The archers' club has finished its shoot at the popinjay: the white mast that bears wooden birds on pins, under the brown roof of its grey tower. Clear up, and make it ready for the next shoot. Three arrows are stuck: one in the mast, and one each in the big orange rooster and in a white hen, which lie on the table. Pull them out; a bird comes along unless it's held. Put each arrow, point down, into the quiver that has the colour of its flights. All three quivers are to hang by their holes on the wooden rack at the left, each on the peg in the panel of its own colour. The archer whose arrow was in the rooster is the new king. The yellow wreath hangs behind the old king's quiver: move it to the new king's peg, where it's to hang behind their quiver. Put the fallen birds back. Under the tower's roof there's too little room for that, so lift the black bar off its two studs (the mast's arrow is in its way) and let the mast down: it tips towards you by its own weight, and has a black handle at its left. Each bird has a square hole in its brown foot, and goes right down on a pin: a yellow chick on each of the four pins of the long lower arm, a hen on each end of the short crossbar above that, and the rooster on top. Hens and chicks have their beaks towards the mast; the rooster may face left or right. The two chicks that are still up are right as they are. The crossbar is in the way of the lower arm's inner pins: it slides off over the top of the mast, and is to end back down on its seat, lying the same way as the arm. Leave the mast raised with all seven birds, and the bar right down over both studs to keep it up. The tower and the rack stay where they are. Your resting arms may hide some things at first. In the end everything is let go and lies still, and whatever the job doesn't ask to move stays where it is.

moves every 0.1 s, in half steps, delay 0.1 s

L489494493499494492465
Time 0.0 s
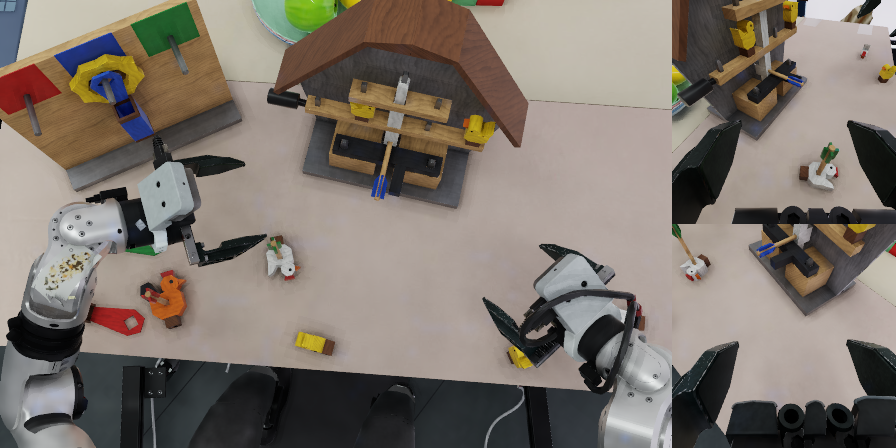C576 R547673280448560561575498566082e564658207 L479670294588534533534504406082e424669244

L479488486499490486465
L466476474498482474477
L460464469500478468495
L453460463501474462500
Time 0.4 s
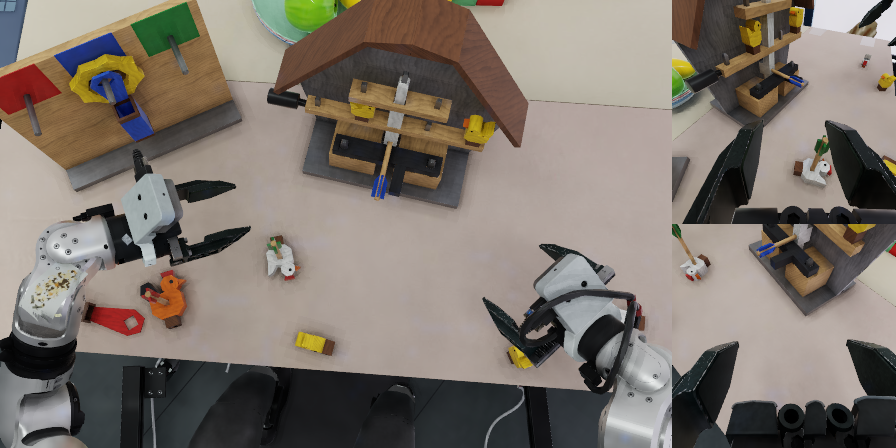C576 R547673280448560561575498566082e564658207 L474670290588526541543496410047e423672238

L451454464503474462500
L449456464503474464500
L447458466501474466500
L440464470497472466500
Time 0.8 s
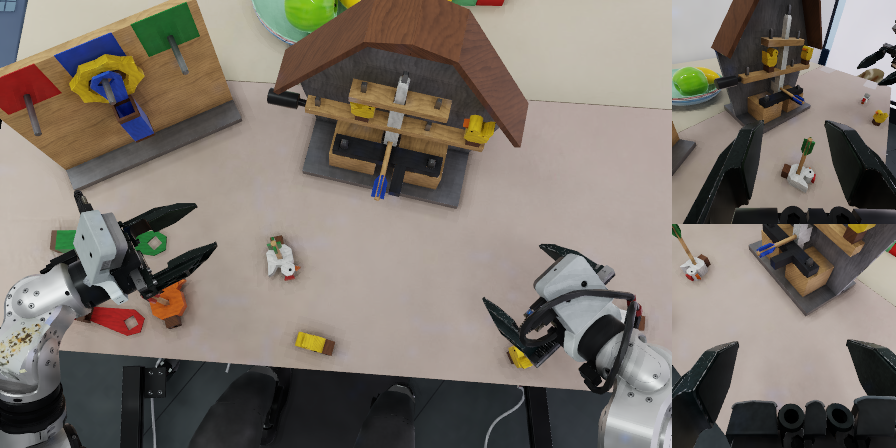C576 R547673280448560561575498566082e564658207 L466664284583507556556485419047e424678226

L434470475496470468500
L427478483494466472500
L421484490492464477500
L416490500489464483500
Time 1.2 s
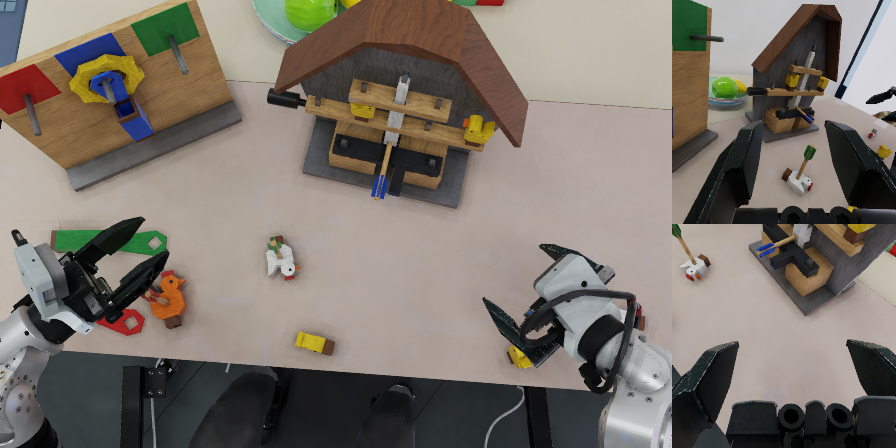C576 R547673280448560561575498566082e564658207 L454660282569496572569471433047e425681218

L414496508487466487500
L438502509487476491500
L439506511485474491500
L433508513483468493500
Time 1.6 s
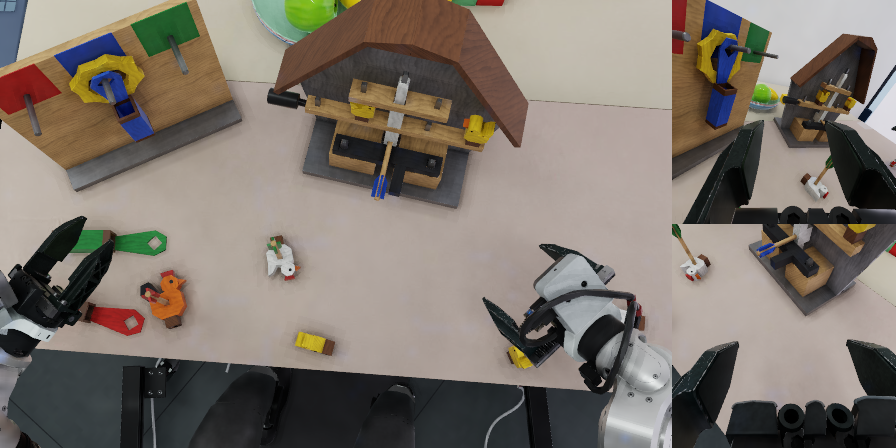C576 R547673280448560561575498566082e564658207 L442659284554497584578463449047e425681216

L427508516482462495500
L433506515484460497500
L447504512484460499500
L457504511482460501500
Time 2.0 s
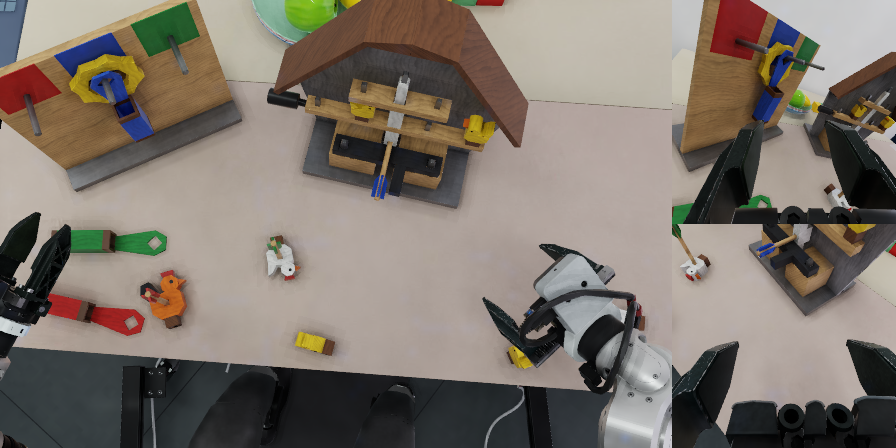C576 R547673280448560561575498566082e564658207 L430659288531504595587457474047e425681218

L471506508482460503500
L477508508482462505500
L489510511483462509500e505502516
L497510514481464511500e501498514
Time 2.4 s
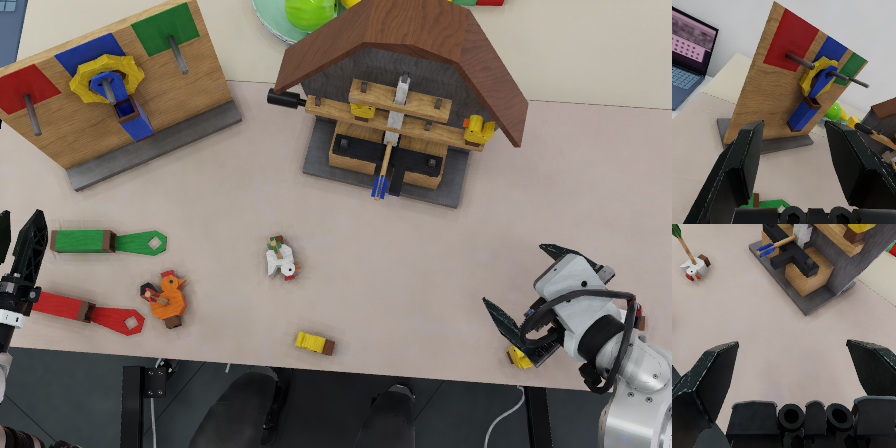C576 R547673280448560561575498566082e564658207 L424660291504514599591458502047e427681223

L518512527481466515500
L531514538481468519500
L550520548482474523500
L558528554480476526500
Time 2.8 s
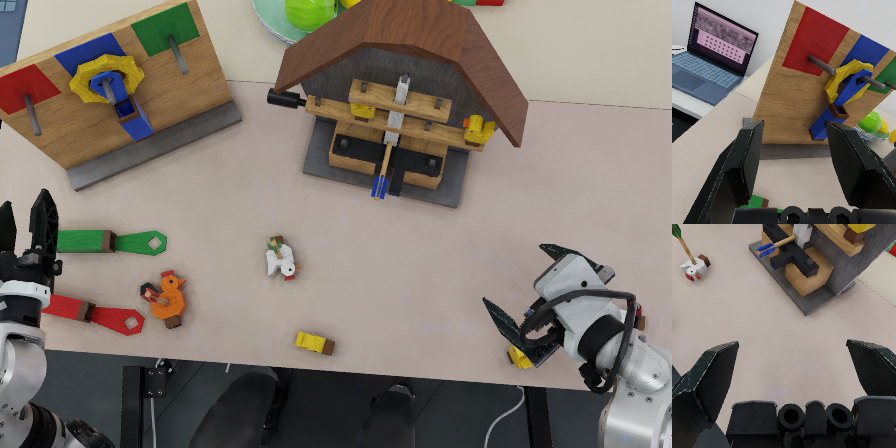C576 R547673280448560561575498566082e564658207 L427661297483522596592468524047e430682230

L547526543484482523500
L549524542484486525500e529496538
L553524544484486525500
L560524550484488523500
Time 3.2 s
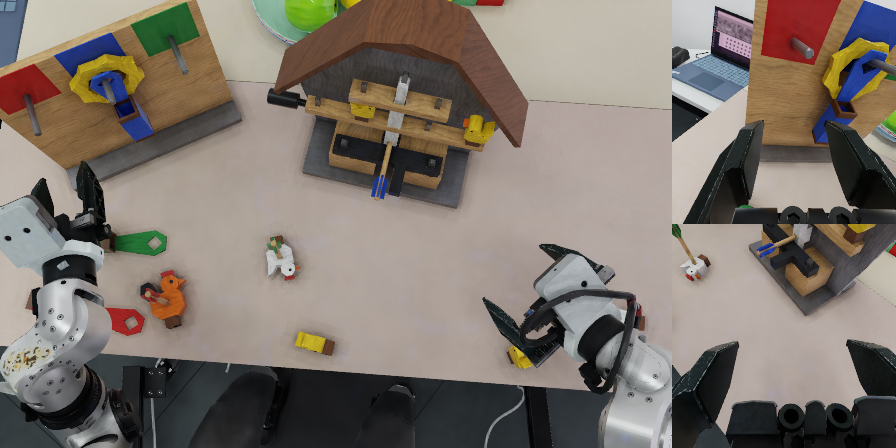C576 R547673280448560561575498566082e564658207 L435664306469527591591482536047e437681238

L545522533489492517500
L534518528491494517500
L532512524493494515500
L534510526493494515500
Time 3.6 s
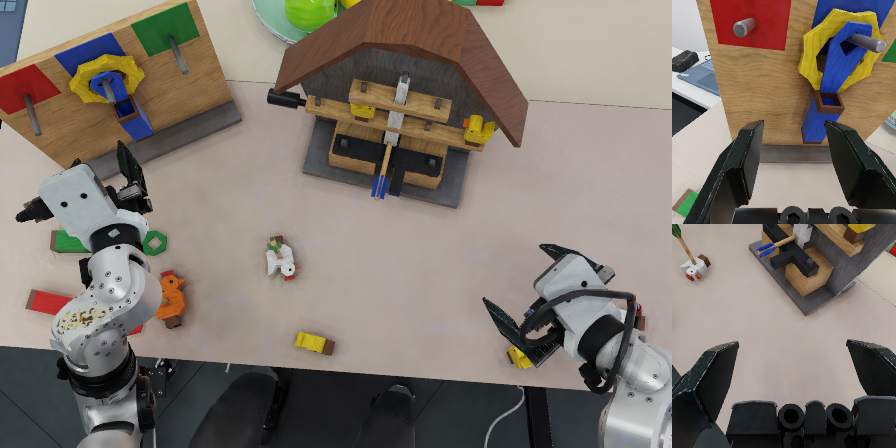C576 R547673280448560561575498566082e564658207 L441668311463530588591492541047e441680243

L530510522493496513500
L525506518495498510500
L521504514497498508500
L521504512499498508500
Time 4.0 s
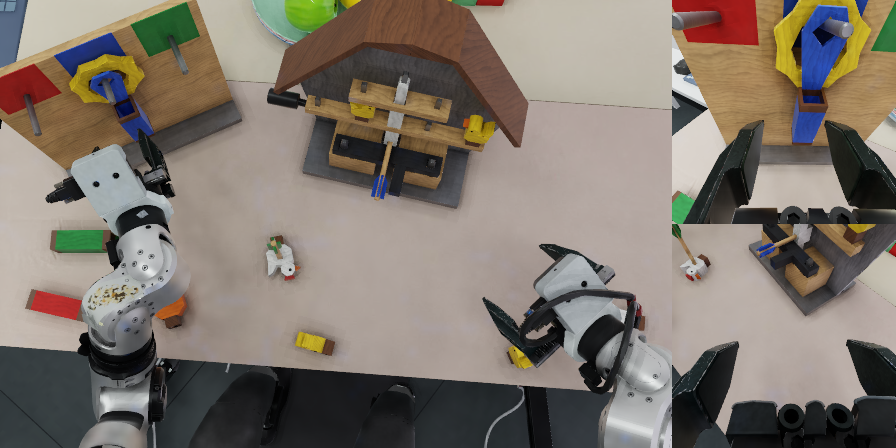C576 R547673280448560561575498566082e564658207 L445670315459531586590498544047e444679246

L519502511499498508500
L521500512499498508500
L519498511499500508500
L515498507
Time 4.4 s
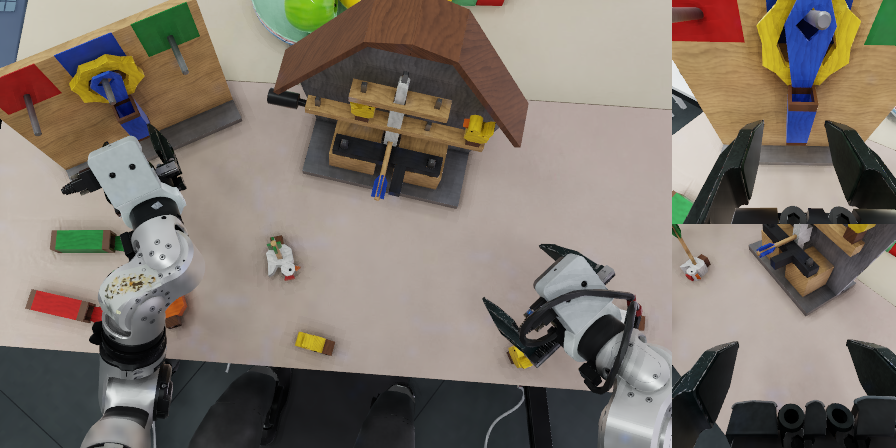C576 R547673280448560561575498566082e564658207 L447671316456531584589502546047e446678247

L510496503
L508494501
L508494501
L508494501
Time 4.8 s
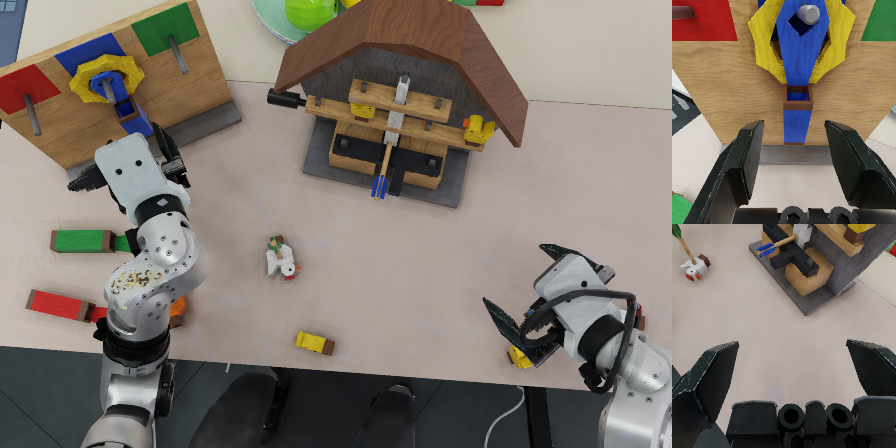C576 R547673280448560561575498566082e564658207 L447671317456531584589503546047e446678248

L508494501
L506496502
L504496500
hold
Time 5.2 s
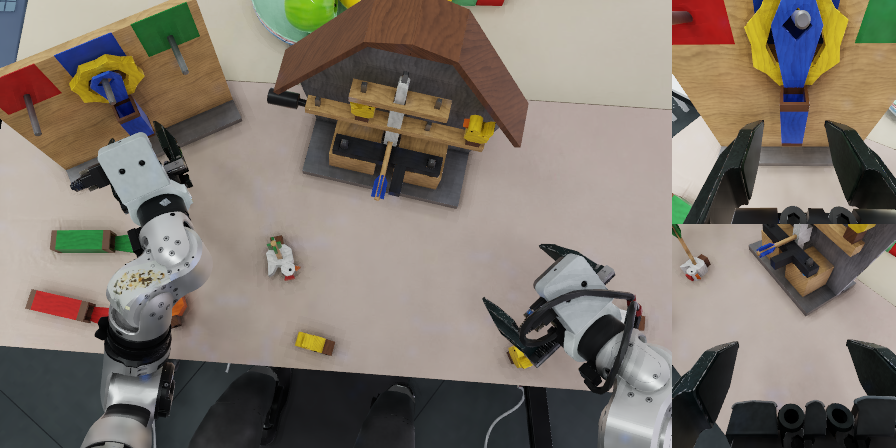C576 R547673280448560561575498566082e564658207 L448670317456530585589504545047e446678248

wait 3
L495504514
L488508527
L481514538
L479516540
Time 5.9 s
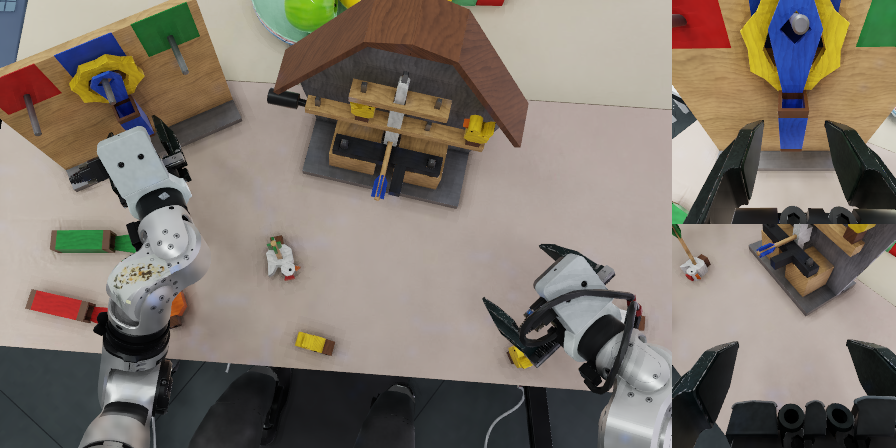C576 R547673280448560561575498566082e564658207 L446671320456530585589504545047e445677249

L482512533
L486510525
L491506513
L492502507
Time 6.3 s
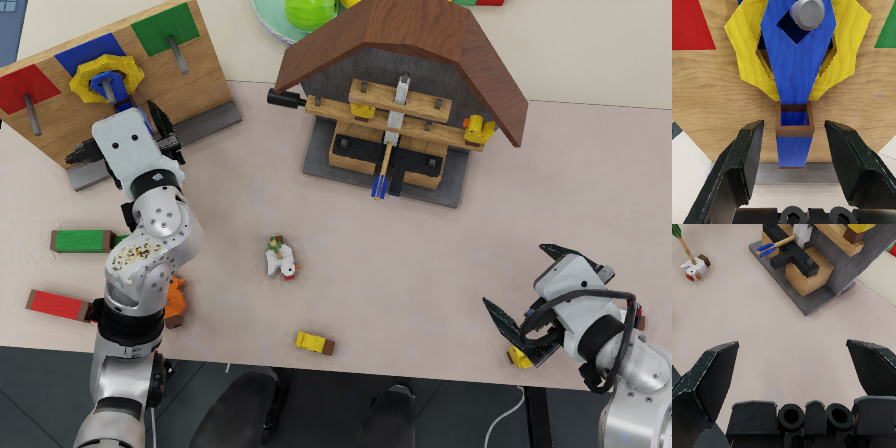C576 R547673280448560561575498566082e564658207 L445673325456531584589504545047e444675250

L496498502502500498460
L496498502502498500460
L496496500502498500466
L494498500502498500476
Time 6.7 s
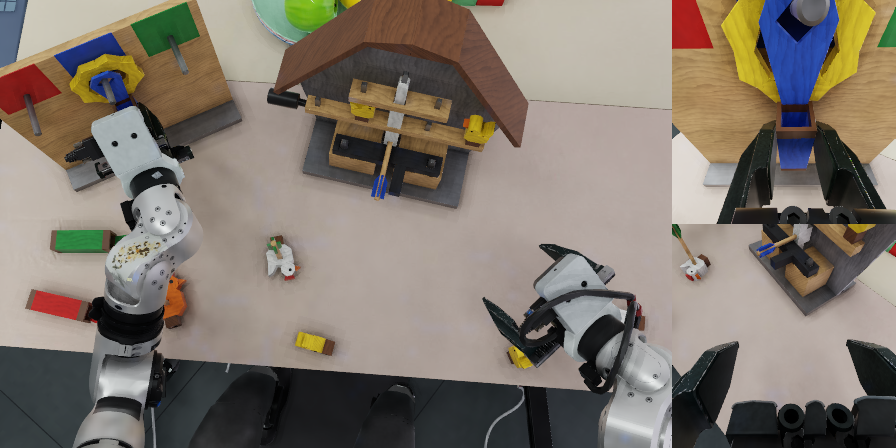C576 R547673280448560561575498566082e564658207 L444673325456530584589503545025e444675250

L496498500500500500476
L496498500500500500476
hold
hold
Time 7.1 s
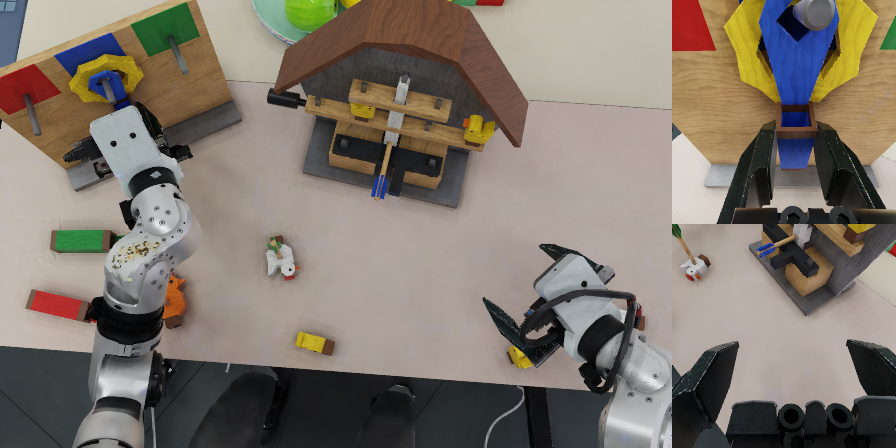C576 R547673280448560561575498566082e564658207 L444673325456530585589503545025e444675250

hold
hold
L504494494
L507490487
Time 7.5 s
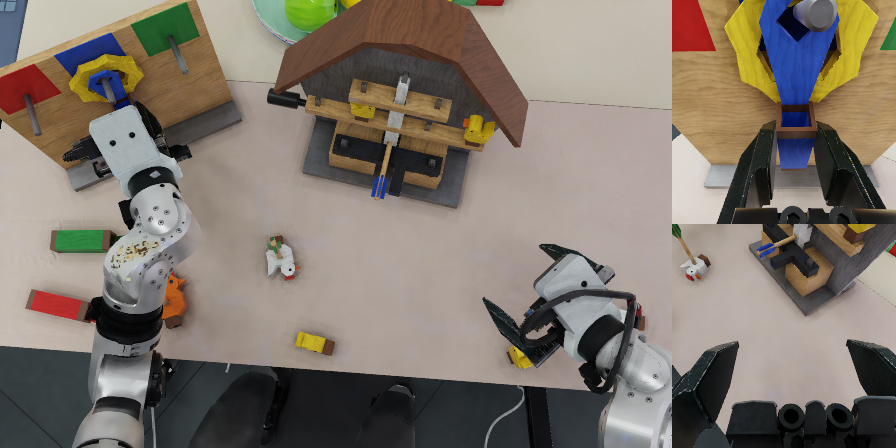C576 R547673280448560561575498566082e564658207 L444673325456530585589504545025e444675250

L512488479
L516494475
L516496471
L514498471
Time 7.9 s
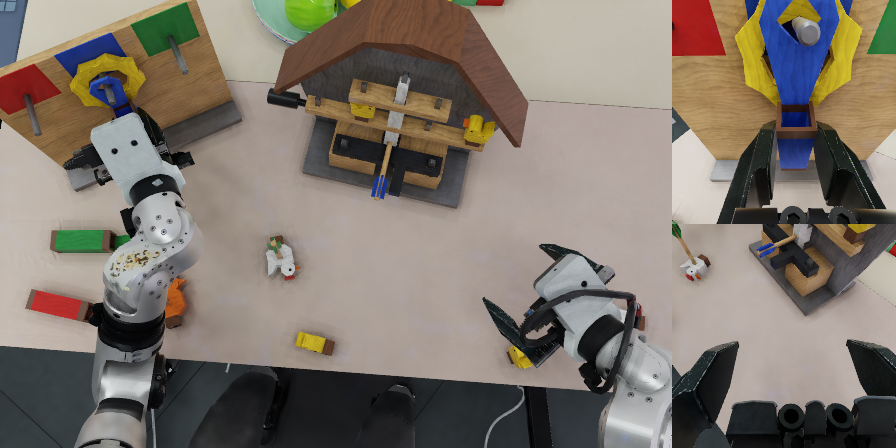C576 R547673280448560561575498566082e564658207 L446671321456530585589504545025e445676250

L511498481
L509500483
L509500483
L511500481
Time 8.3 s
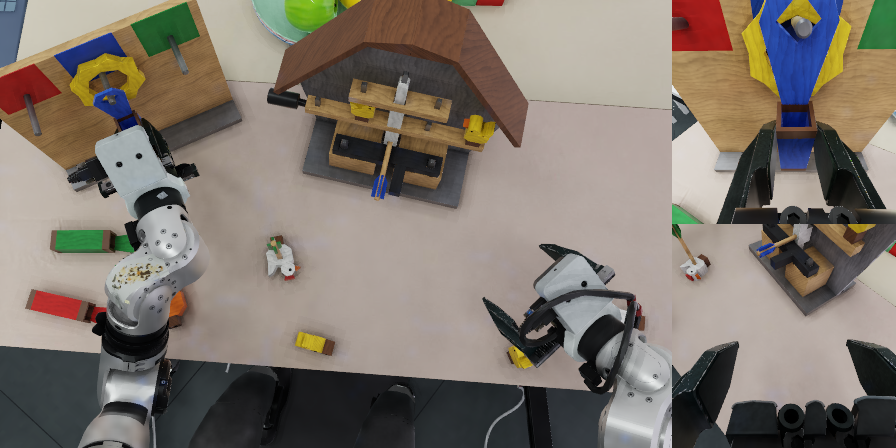C576 R547673280448560561575498566082e564658207 L447670318456530585589504545025e446677248

L511500481
L509500483
L511502483
L511504485
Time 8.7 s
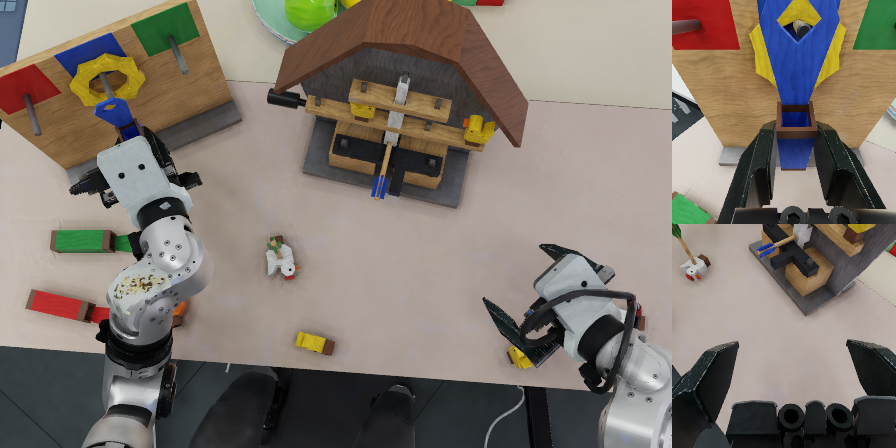C576 R547673280448560561575498566082e564658207 L448669315455529585589503546025e447678248

L509506489
L506506496
L504508498
L504508498
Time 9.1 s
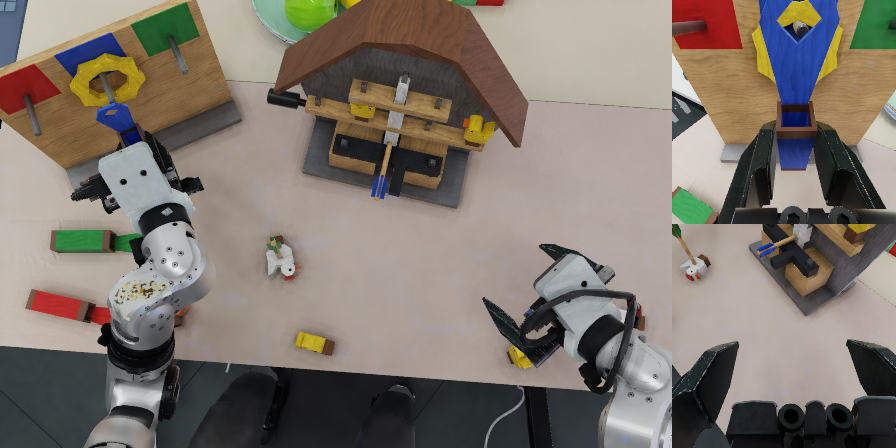C576 R547673280448560561575498566082e564658207 L448669314455529585589503546025e447679247

L506508498
L506508498
L504506500
L504504500
L504504500
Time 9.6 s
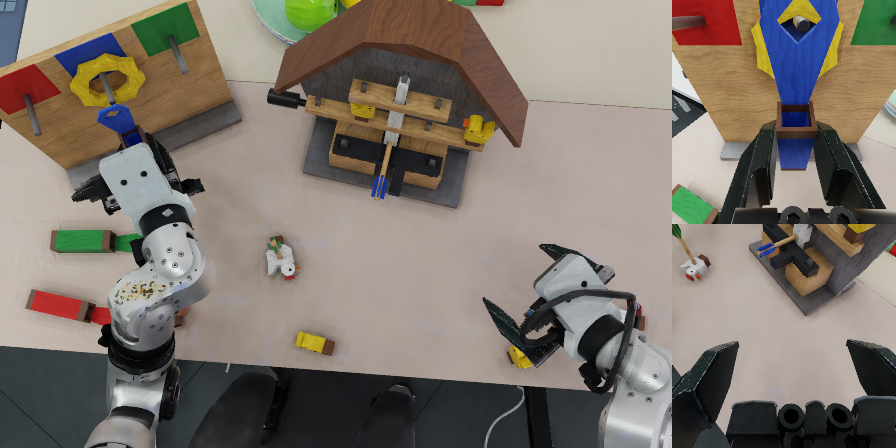C576 R547673280448560561575498566082e564658207 L449669314456530585589503546025e447679247

hold
hold
hold
hold
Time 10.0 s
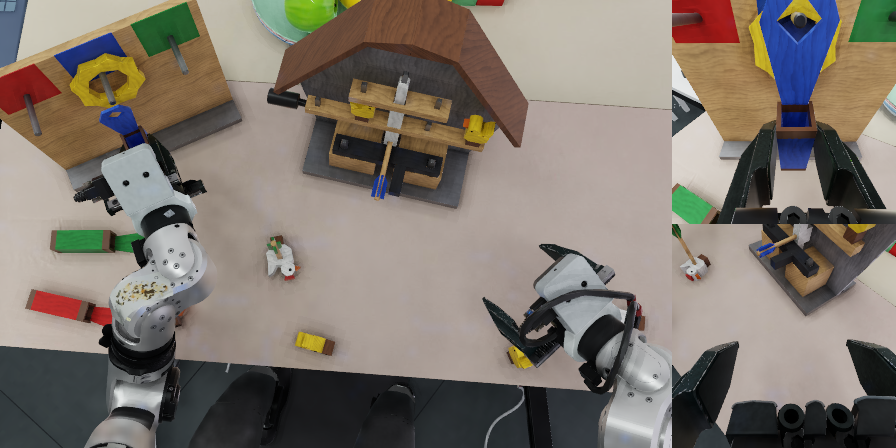C576 R547673280448560561575498566082e564658207 L449670314456530585589503545025e448679247

L520500500
L540500501
L557498514498500502490
L556494524
L546496527
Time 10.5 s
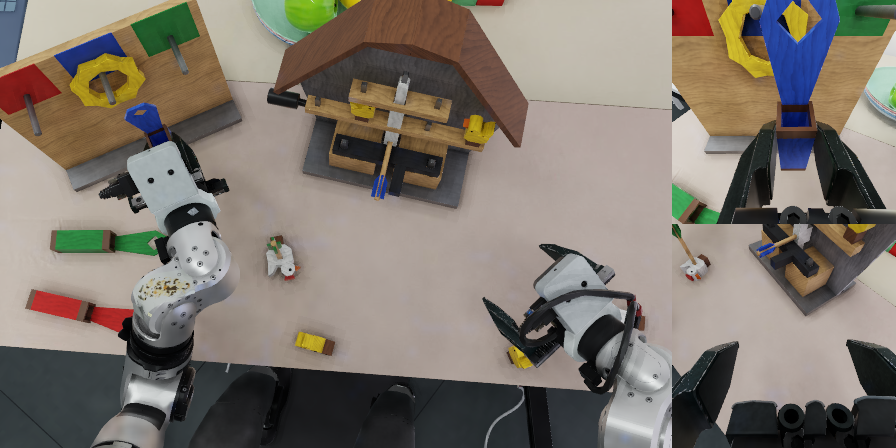C576 R547673280448560561575498566082e564658207 L458670316458531585590503544025e453678248

L536500523
L530498520e535488509
L525496518e533488508
L521494514
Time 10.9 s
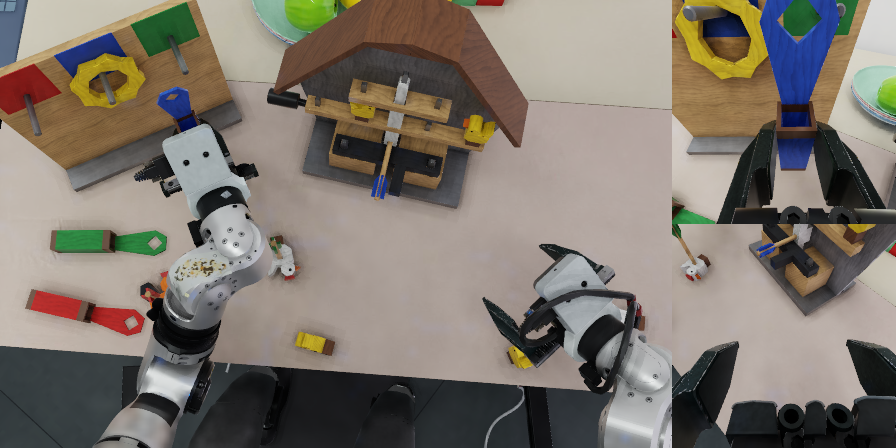C576 R547673280448560561575498566082e564658207 L466671319458532585590504543025e457676251

L505492512
L503494514
L503494516
L501494518
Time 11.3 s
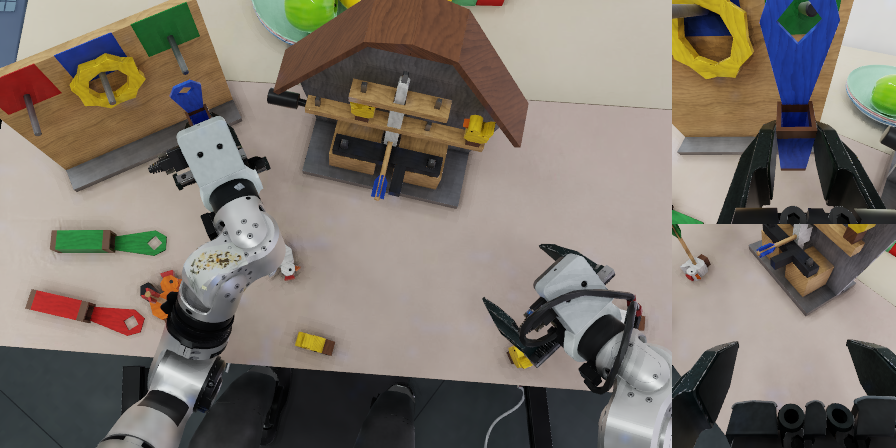C576 R547673280448560561575498566082e564658207 L467671321456532584589504545025e460675252

L499494518
L497494518
L497492512
L496492506
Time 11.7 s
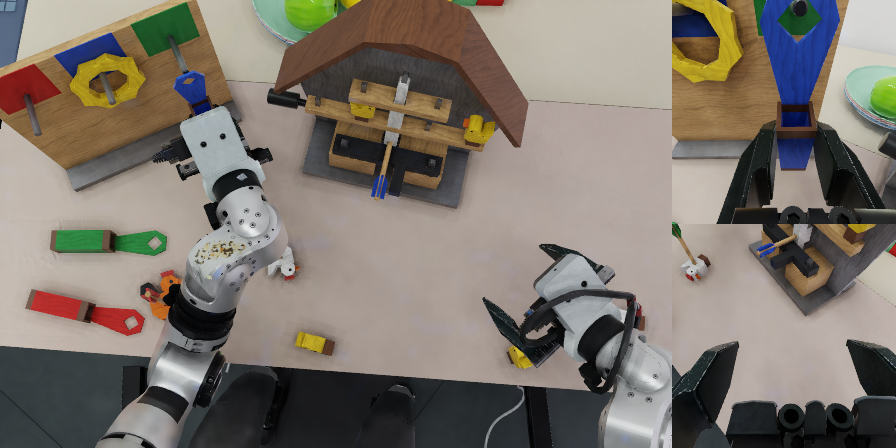C576 R547673280448560561575498566082e564658207 L467671324456532584589505545025e460673253

L498490504
L498488502
L498490502
L498488502
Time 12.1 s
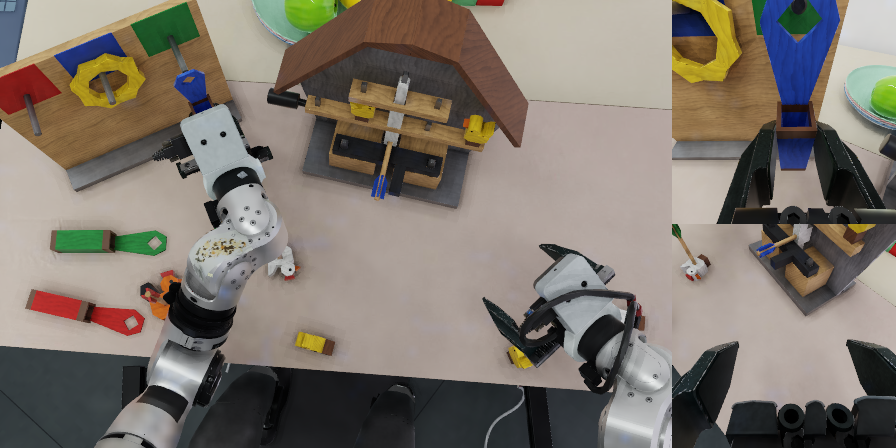C576 R547673280448560561575498566082e564658207 L467671324456532584589505545025e460673253

L498490502
L498494502
hold
hold
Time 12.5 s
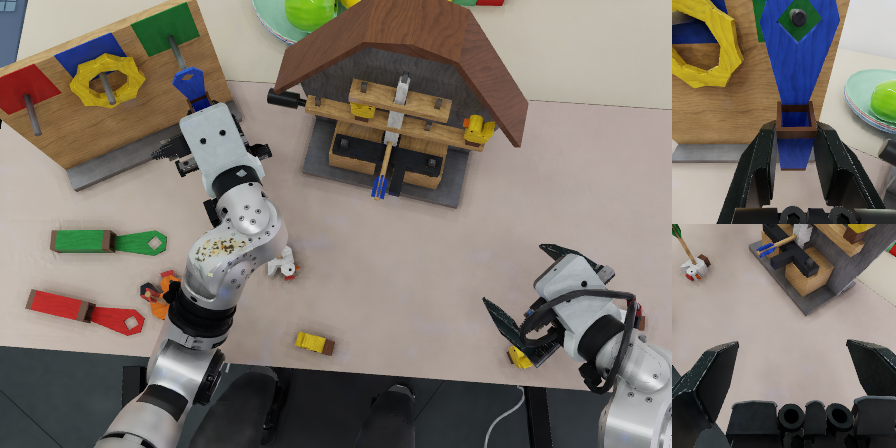C576 R547673280448560561575498566082e564658207 L466670324456530584589504545025e460673253

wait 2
L500500502
L498502504498498500490
L498504506
L496504506
L496504506
L497504508
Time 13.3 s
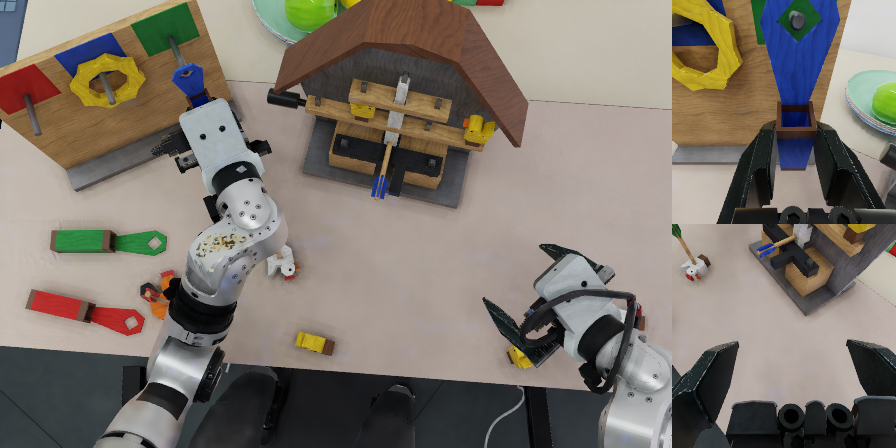C576 R547673280448560561575498566082e564658207 L466670325455531584589505546025e460672254

L495504510
L495504510
L493504513
L493504515
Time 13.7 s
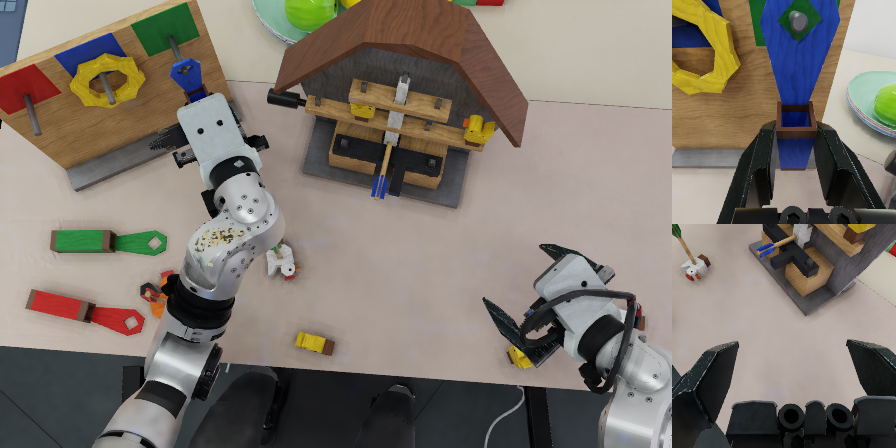C576 R547673280448560561575498566082e564658207 L465671327455531584589505546025e459671255

L491504515
L493508515
L493510513
L493510513
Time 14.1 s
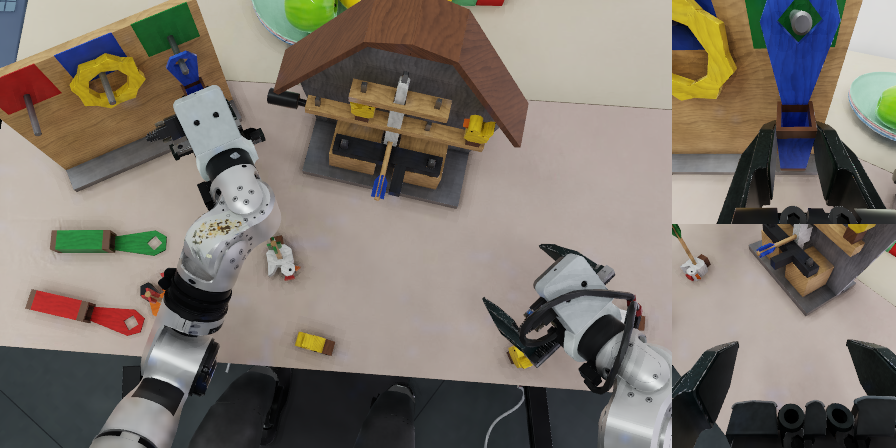C576 R547673280448560561575498566082e564658207 L464672329455531584589505546025e459671255

L495506508
L498502504
hold
hold
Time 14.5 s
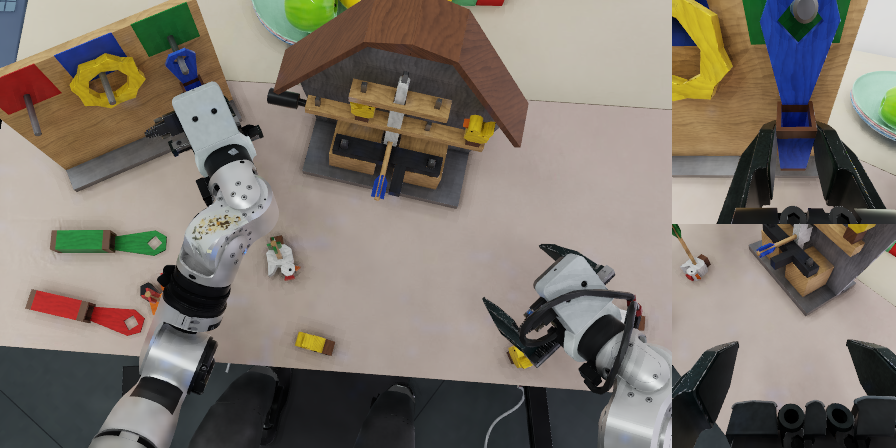C576 R547673280448560561575498566082e564658207 L464673330455531584589505546025e459670256

hold
L500500500500500500518
L500500500500500500518
L500500500500500500515
hold
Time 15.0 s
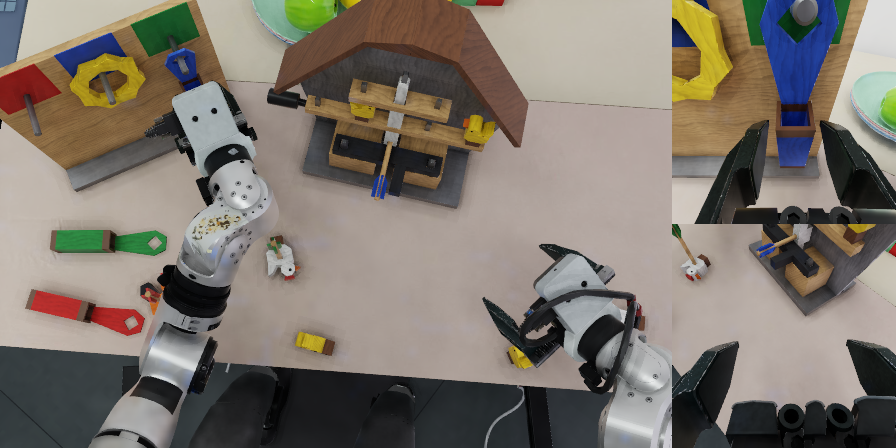C576 R547673280448560561575498566082e564658207 L464673330455531584589505546041e459670256

hold
hold
hold
L510492477
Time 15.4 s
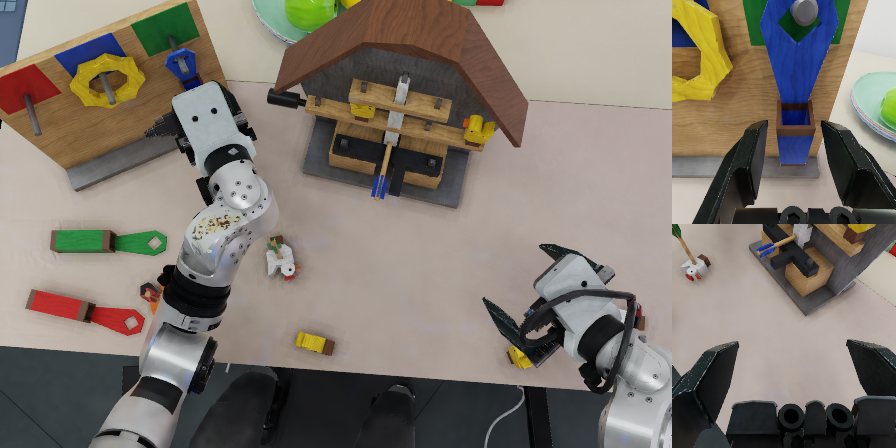C576 R547673280448560561575498566082e564658207 L464673330455531584589505546041e459671255

L521486456
L503470436506500502488
L481460429512502505488
L459454435517504507492
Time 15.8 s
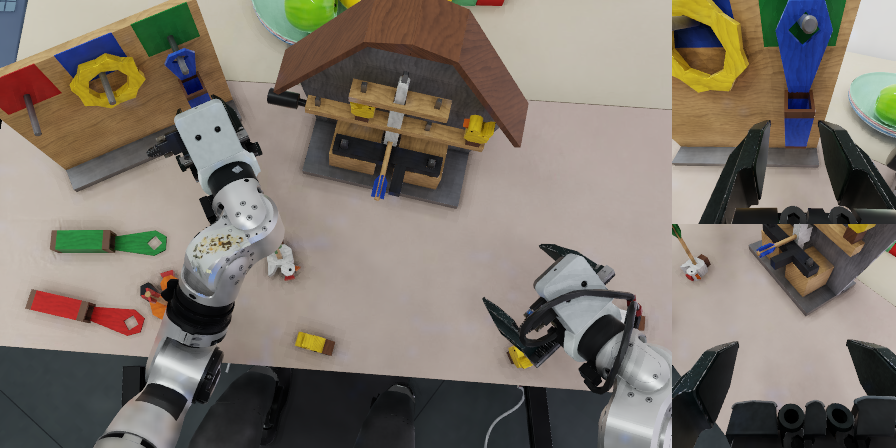C576 R547673280448560561575498566082e564658207 L463668322454528584588504547030e458674252

L450454444519504509500
L450462454519504509500
L463476467512502505500
L466488478512502503500
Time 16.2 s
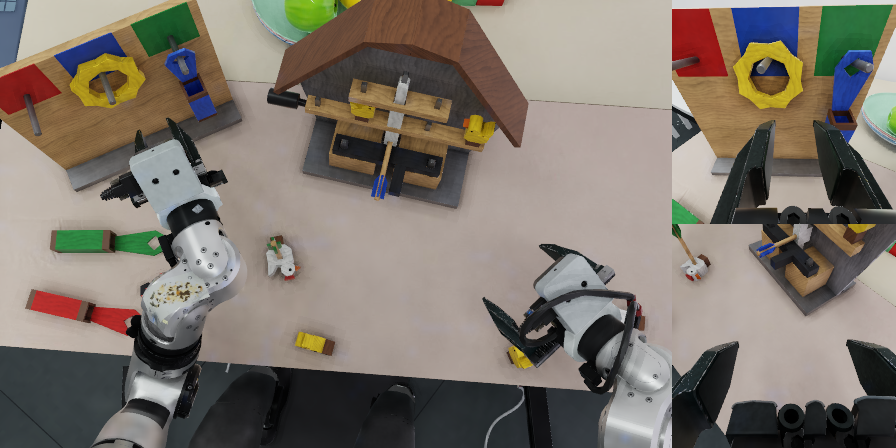C576 R547673280448560561575498566082e564658207 L454661314453515587588504547029e451678248

L465500489510502503500
L461504493510502505500
L471502494510502503500
L473500494508500501500
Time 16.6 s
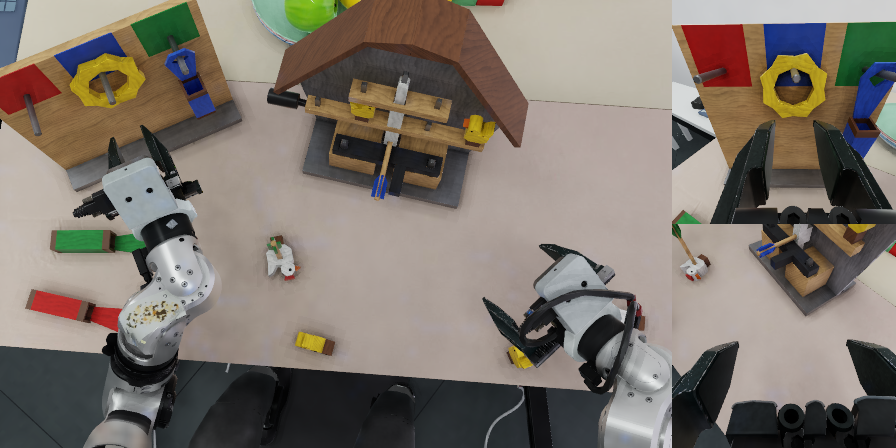C576 R547673280448560561575498566082e564658207 L448660313454508588589503546029e445680245

L478502496506500502500
L478502496506498502500
L478504496
L478504496504498502500
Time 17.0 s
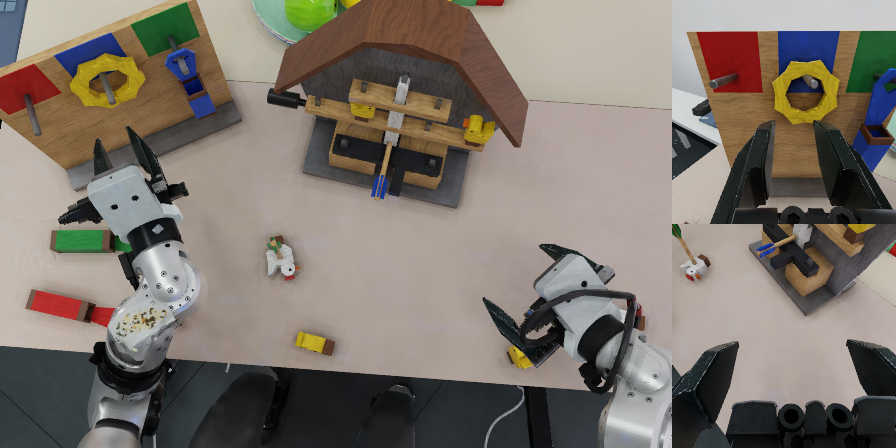C576 R547673280448560561575498566082e564658207 L445660312454504588589502546029e442681243

L478504496504498502500
L482506495
L490506497
L494506496
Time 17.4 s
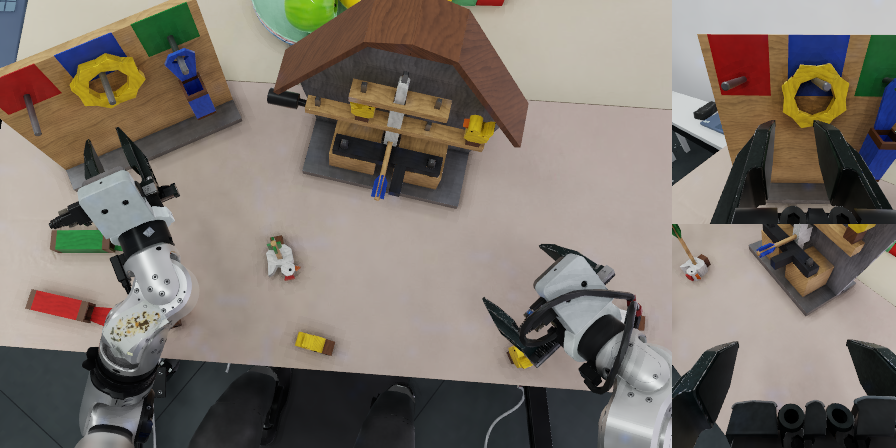C576 R547673280448560561575498566082e564658207 L443660312454501589589501546029e440681241

L494506496
L494506496
L494508498
L494506498
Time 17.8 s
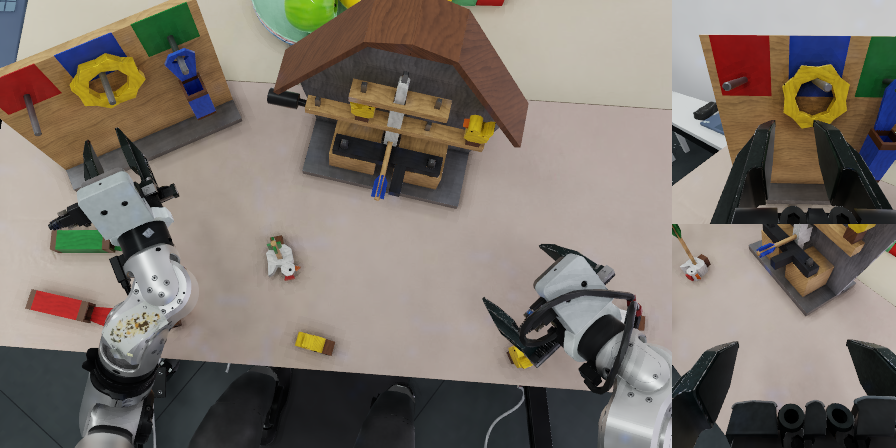C576 R547673280448560561575498566082e564658207 L443660312453501588588501547029e440681241

L496504498
L496504500
hold
hold
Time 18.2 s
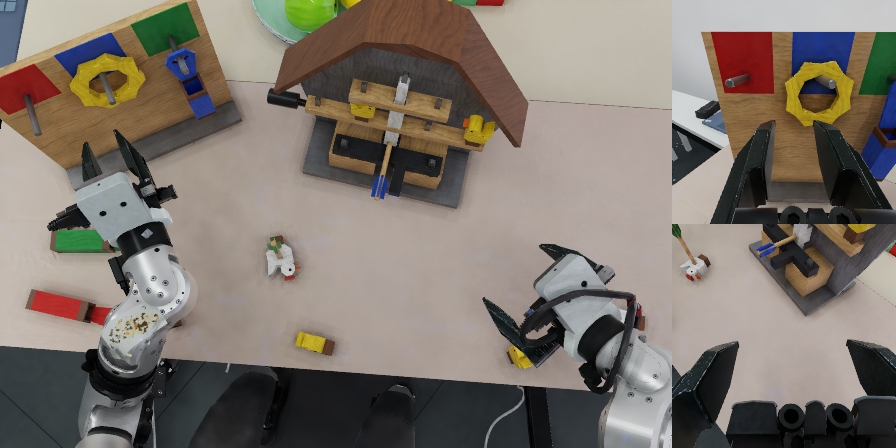C576 R547673280448560561575498566082e564658207 L442660312453502588588501547029e440681241

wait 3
L500498502494502496500
L498494504487502491500
L501494508483502485500
L501496508483502485500
L495502518487502489500
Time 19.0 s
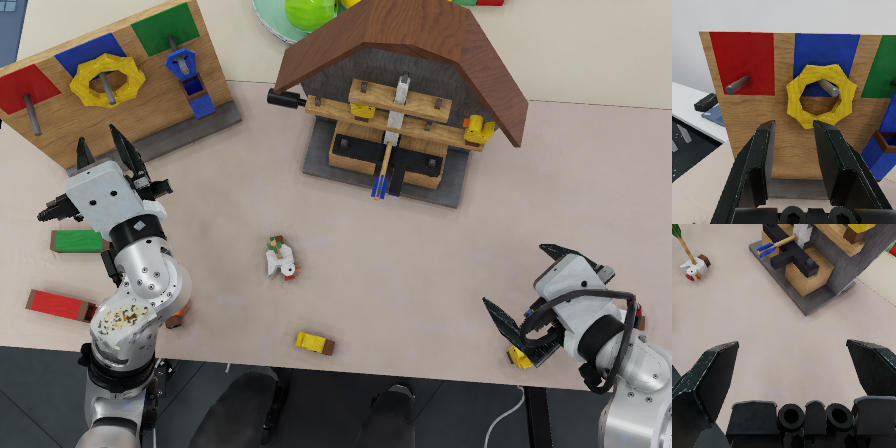C576 R547673280448560561575498566082e564658207 L442658313453511588588499547029e442679245

L490506531490502495500
L487508539494502496500
L487506541
L487506541
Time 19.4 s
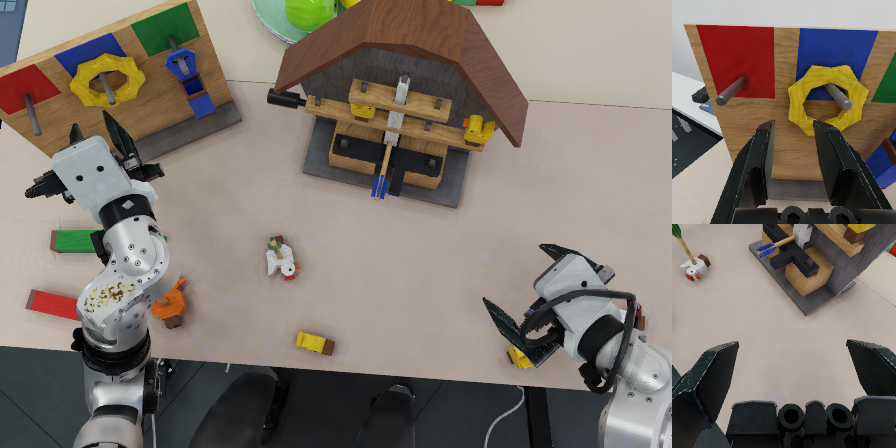C576 R547673280448560561575498566082e564658207 L439660318454517587588499547029e442677248

L485502539
L490500533
L496498524
L501496514
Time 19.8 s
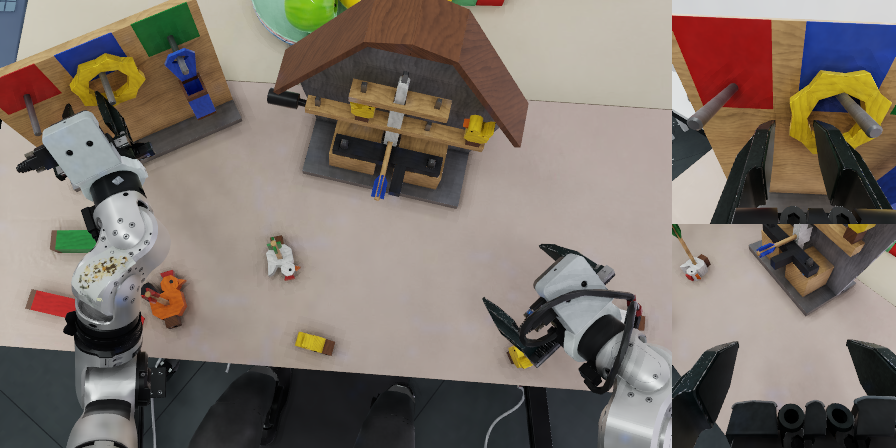C576 R547673280448560561575498566082e564658207 L436661324454517587588499547029e440675250

L503494508
L506492504502502502470
L506490502504502502470
L504492502502500502484
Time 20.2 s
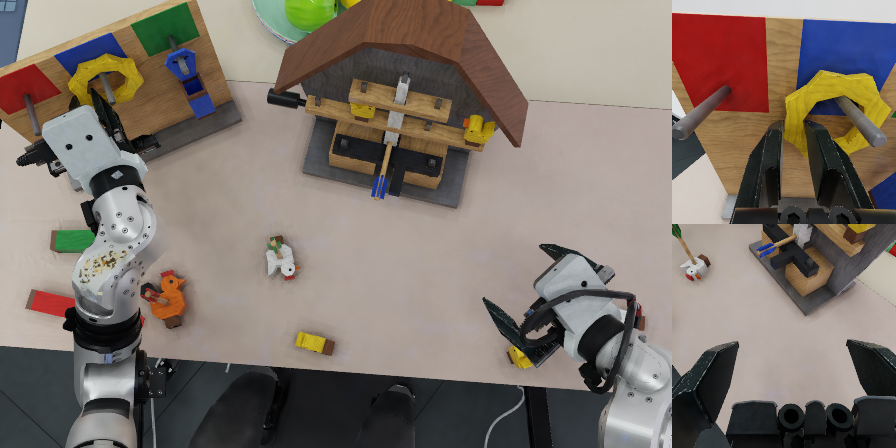C576 R547673280448560561575498566082e564658207 L437661325454517587589498546015e440675250

L504492500502500502485
L502494500502500500485
L502496500502500500485
L502496500
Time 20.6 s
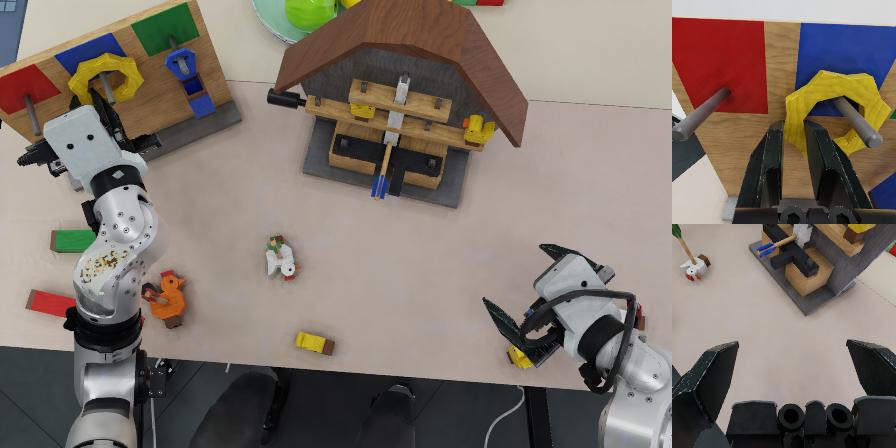C576 R547673280448560561575498566082e564658207 L437661325454516587589499547015e440674250

L502496500
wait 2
L499488488
L496476476
L505476464
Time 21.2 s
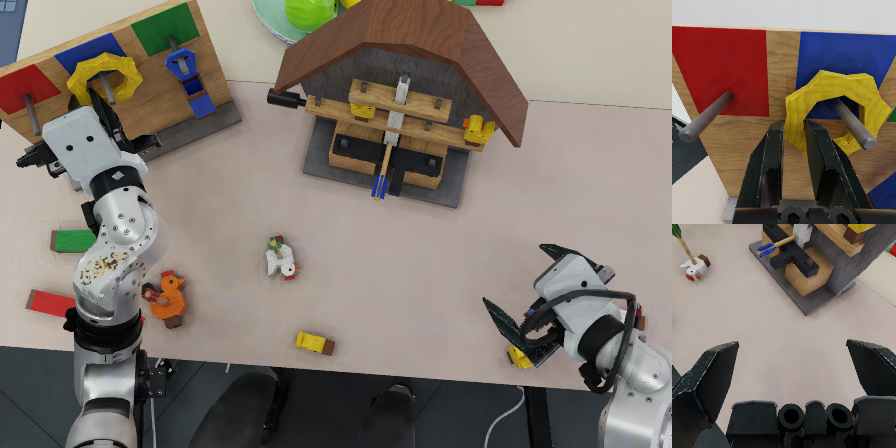C576 R547673280448560561575498566082e564658207 L436659323453515587588499547015e441675250

L513486461
L519494462
L512504475
L510506479
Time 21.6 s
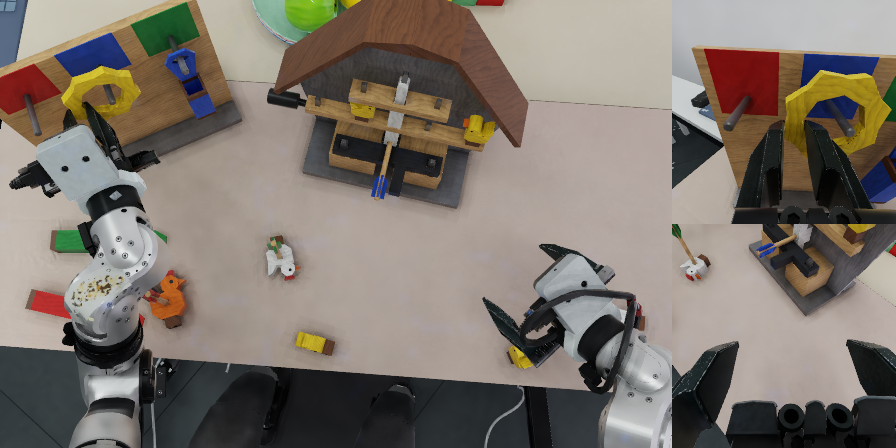C576 R547673280448560561575498566082e564658207 L438655317453514587588498547015e442675250

L509506481
L511506483
L509506483
L511508485494504500490
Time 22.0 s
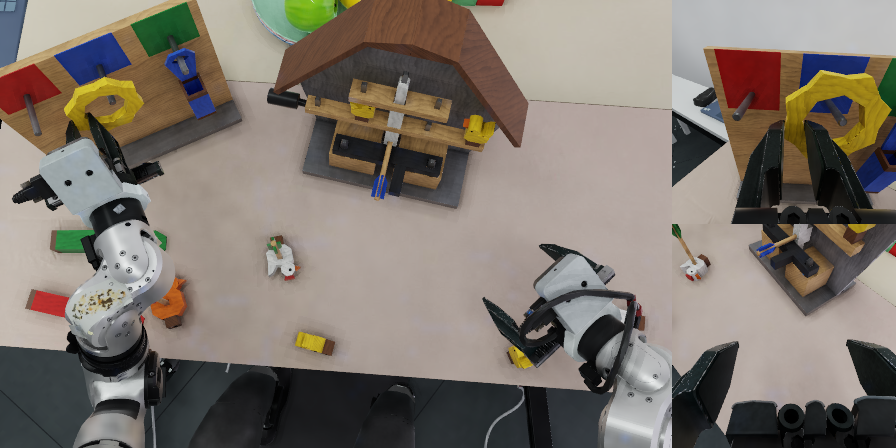C576 R547673280448560561575498566082e564658207 L439654314453514587588498548015e443676249

L511508485494504500490
L511508485
L509506491
L506506496
